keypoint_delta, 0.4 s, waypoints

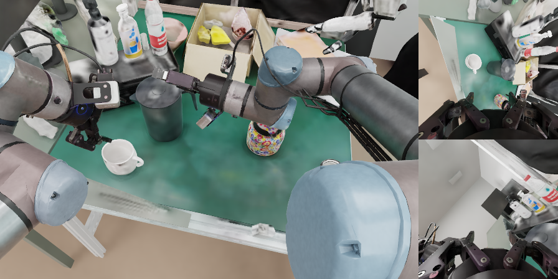R -112 518 553, -94 -3 35, 20 77 60, 87. L -201 540 435, 34 84 42, 34 -52 78, 87. Camera 858, 1 82 58, 100 -1 0

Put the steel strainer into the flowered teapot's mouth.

R554523503509589364463452456 L500500500502497504498502497
